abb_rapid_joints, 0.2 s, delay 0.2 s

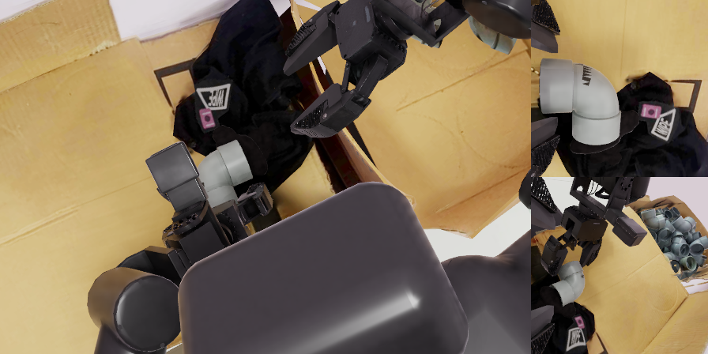R joints 4 -48 -9 -137 -43 77 47, 323 -166 216, 15 74 -66, 77 -51 -39, 82. L joints -8 17 -44 -109 77 51 61, 313 -53 19, 36 -28 -89, -24 -95 20, 72. Camera 69 59 1149, 21 -16 -97, -62 -79 0
T_ROB_R: MoveAbsJ [3.8,-47.6,-9.4,-136.7,-43.4,76.6,46.8], vmax, fine, tool0;
T_ROB_R: g_MoveTo 82.4;
T_ROB_L: MoveAbsJ [-8.5,16.8,-43.6,-108.9,76.8,50.8,61.1], vmax, fine, tool0;
T_ROB_L: g_MoveTo 72.0;

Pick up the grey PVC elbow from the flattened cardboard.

T_ROB_L: MoveAbsJ [-10.2,17.9,-46.4,-108.1,77.6,48.0,61.1], vmax, fine, tool0;
T_ROB_L: g_MoveTo 42.5;
